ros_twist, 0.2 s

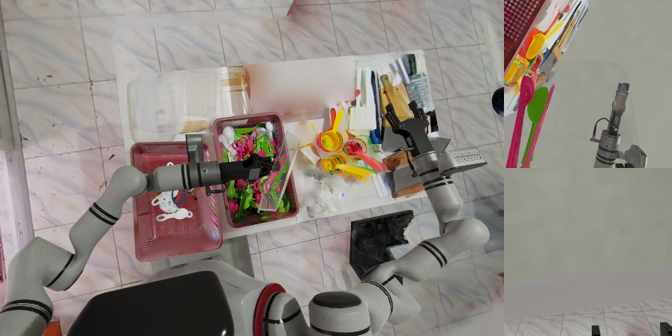R 344 -618 298, 96 -2 -29, -2 -100 1, 63. L 250 -257 279, -6 -100 -2, 50 -5 86, 2. Camera 232 -88 866, 4 -18 -98, -18 -97 17

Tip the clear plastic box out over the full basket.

right_twist: {linear: {x: 0.000, y: 0.000, z: 0.000}, angular: {x: 0.00, y: 0.00, z: 0.00}}
right_gripper: {position: 0.063}
left_twist: {linear: {x: -0.010, y: 0.086, z: -0.026}, angular: {x: -0.56, y: 0.26, z: 0.28}}
left_gripper: {position: 0.000}
